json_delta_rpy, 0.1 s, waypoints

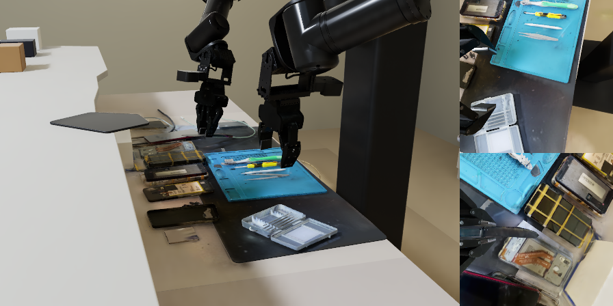R 278 -198 51, 21 12 -97, 49 -87 0, 19. L 234 241 116, 3 -17 -99, -17 97 -17, 79. Camera 612 1185 468, -27 -91 -32, -96 28 0

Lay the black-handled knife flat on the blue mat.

{"right": {"position": {"x": 0.7, "y": -0.4, "z": 0.7}, "rotation": {"roll": -0.2, "pitch": 0.0, "yaw": -0.1}, "grip": 0.00}, "left": {"position": {"x": -0.5, "y": 0.2, "z": -0.2}, "rotation": {"roll": -0.1, "pitch": 0.0, "yaw": -0.1}, "grip": 0.75}}
